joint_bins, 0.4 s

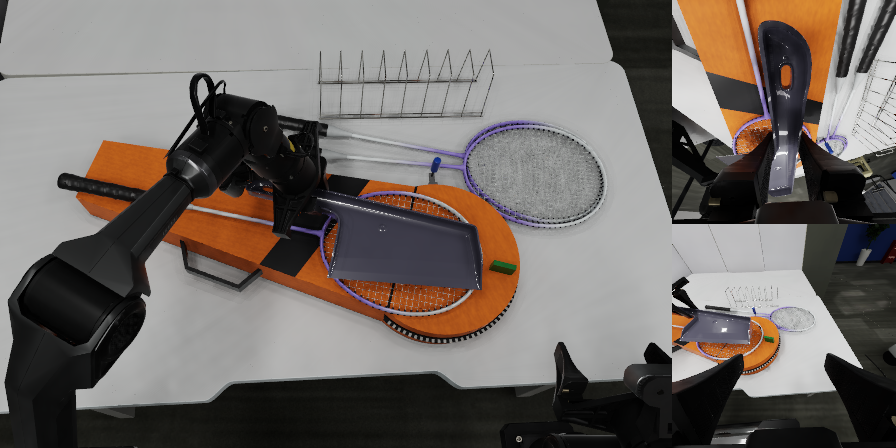R joints -2 -1 -28 0 63 -3, 109 -323 246, 86 -3 -52, -5 -100 -3, 100. L joints -29 123 -103 -18 65 -99, 369 -1 146, 2 -33 -94, 95 -30 13, 30. Camera -1 6 908, 39 -4 -92, -5 -100 2

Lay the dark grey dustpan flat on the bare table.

128 128 128 128 128 128 255 128 128 128 128 128 128 0
